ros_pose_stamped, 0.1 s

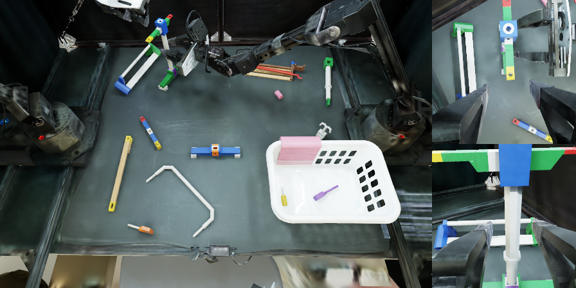R 261 166 130, 44 90 -1, 90 -44 2, 39. L 193 209 268, 45 -21 -87, -43 -90 0, 41. Camera -399 -5 674, 50 2 -87, 1 -100 -2
right_pose: {position: {x: 0.2607, y: 0.1665, z: 0.1298}, orientation: {x: -0.599, y: -0.380, z: -0.602, w: 0.367}}
right_gripper: {position: 0.0393}
left_pose: {position: {x: 0.1927, y: 0.2094, z: 0.2676}, orientation: {x: 0.942, y: -0.214, z: 0.253, w: 0.055}}
left_gripper: {position: 0.0415}

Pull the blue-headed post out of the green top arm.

right_pose: {position: {x: 0.2617, y: 0.1683, z: 0.1355}, orientation: {x: -0.596, y: -0.377, z: -0.605, w: 0.369}}
right_gripper: {position: 0.0396}
left_pose: {position: {x: 0.1927, y: 0.2094, z: 0.2675}, orientation: {x: 0.942, y: -0.214, z: 0.254, w: 0.056}}
left_gripper: {position: 0.0403}
